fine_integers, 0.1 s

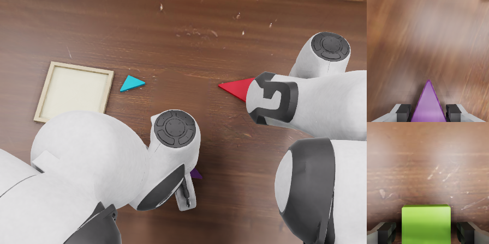R 581 -247 14, 0 0 -100, -4 -100 0, 64. L 391 12 34, 1 1 -100, 93 36 2, 36. Camera 149 -34 1020, 34 4 -94, 12 -99 0
58096,-24657,1396,31364,-557,-75,6386,39129,1173,3401,17686,25901,247,3604

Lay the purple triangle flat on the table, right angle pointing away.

58096,-24656,1396,31364,-533,-75,6539,38520,1356,2221,17355,26141,70,3174
